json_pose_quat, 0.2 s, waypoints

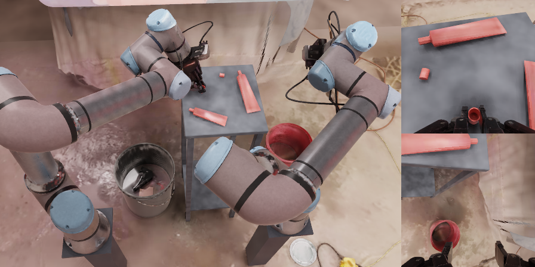R 379 -435 1008, 46 4 -89, 89 -10 45, 61. L 387 -71 927, -9 -42 -90, -98 19 1, 17. Camera -396 54 1892, 52 -9 -85, -10 -99 4
{"right": {"position": [0.379, -0.435, 1.008], "rotation": [0.145, 0.716, 0.657, 0.185], "gripper": 0.061}, "left": {"position": [0.387, -0.071, 0.927], "rotation": [0.171, 0.621, -0.753, 0.137], "gripper": 0.017}}

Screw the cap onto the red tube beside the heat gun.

{"left": {"position": [0.387, -0.073, 0.931], "rotation": [0.011, 0.637, -0.771, 0.006], "gripper": 0.000}}
